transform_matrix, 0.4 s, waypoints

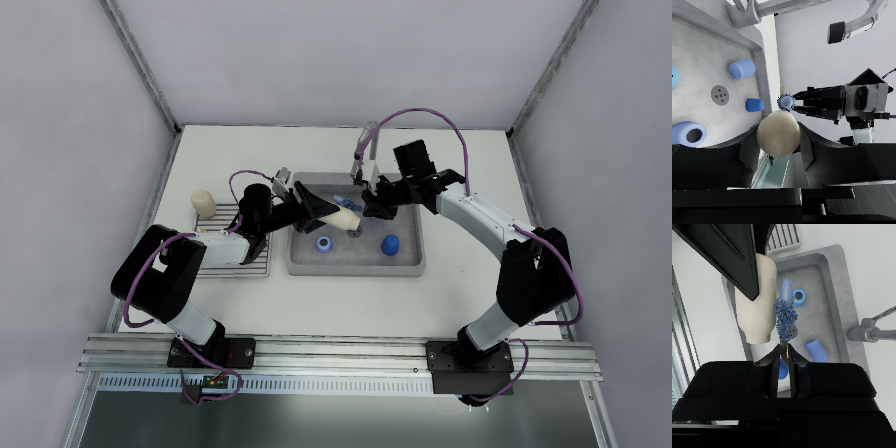R 320 -59 160, 20 74 -65, 97 -23 3, 11. L 307 30 169, 51 -84 -18, -7 -25 97, 52. Camera -169 15 931, 50 0 -86, 1 -100 1
right matrix: 0.124 0.972 0.198 0.320 0.637 -0.231 0.735 -0.059 0.761 0.034 -0.648 0.160; gripper: 0.011
left matrix: 0.860 -0.072 0.505 0.307 0.475 -0.247 -0.844 0.030 0.185 0.966 -0.178 0.169; gripper: 0.052

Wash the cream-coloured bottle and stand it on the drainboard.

right matrix: 0.133 0.974 0.184 0.318 0.647 -0.226 0.728 -0.059 0.751 0.022 -0.660 0.155; gripper: 0.000
left gripper: 0.010
